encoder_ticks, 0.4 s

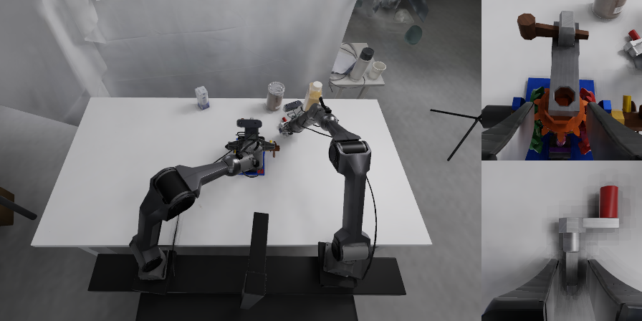R joints 19 138 -104 24 43 -36, 540 -192 20, 34 33 -88, 45 -88 -15, 23. L joints -55 112 -84 56 46 -87, 393 -20 147, 76 -3 -65, -4 -100 0, 39. Camera -173 38 927, 52 -2 -85, -1 -100 2
2267,3614,870,2326,2539,1636,23,1428,3317,1094,2690,2570,1062,39

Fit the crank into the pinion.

2271,3615,867,2322,2534,1639,22,1426,3317,1093,2694,2574,1065,38
